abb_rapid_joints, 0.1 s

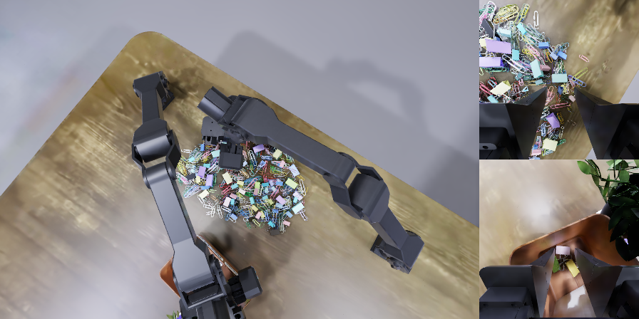R joints -32 145 131 -45 -2 -1, 348 107 67, 27 45 -85, 84 -54 -2, 32. L joints -2 140 129 -64 0 -28, -6 -133 66, 0 -24 -97, -88 -45 12, 42. Camera 152 7 772, -17 -11 -98, -57 82 0
T_ROB_R: MoveAbsJ [-32.0,145.1,131.4,-44.6,-2.3,-1.1], vmax, fine, tool0;
T_ROB_R: g_MoveTo 32.4;
T_ROB_L: MoveAbsJ [-2.4,140.4,128.5,-64.2,0.0,-28.3], vmax, fine, tool0;
T_ROB_L: g_MoveTo 42.1;

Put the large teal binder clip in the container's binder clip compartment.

T_ROB_R: MoveAbsJ [-32.1,143.5,131.2,-45.0,-2.5,-1.1], vmax, fine, tool0;
T_ROB_R: g_MoveTo 43.5;
T_ROB_L: MoveAbsJ [-2.1,143.8,129.5,-61.8,0.1,-27.9], vmax, fine, tool0;
T_ROB_L: g_MoveTo 41.5;
